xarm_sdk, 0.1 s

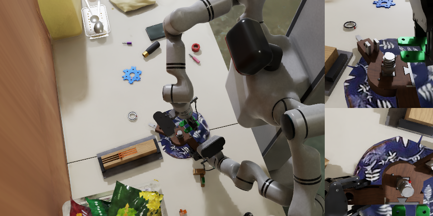R 209 -16 95, -23 -10 -97, 40 -92 0, 52. L 200 64 23, 28 -65 -71, -92 -39 0, 40. Camera 436 542 1385, -9 -44 -89, -98 21 0
right.set_servo_cartesian([209.2, -16.2, 94.9, -179.9, 14.4, 23.5])
right.set_gripper_position(683)
left.set_servo_cartesian([200.3, 63.5, 22.7, -180.0, -45.1, -66.9])
left.set_gripper_position(524)

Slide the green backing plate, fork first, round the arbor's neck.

right.set_servo_cartesian([207.8, -13.9, 79.4, -179.7, 15.0, 23.3])
right.set_gripper_position(137)
left.set_servo_cartesian([200.4, 63.6, 22.8, -180.0, -45.1, -66.9])
left.set_gripper_position(543)
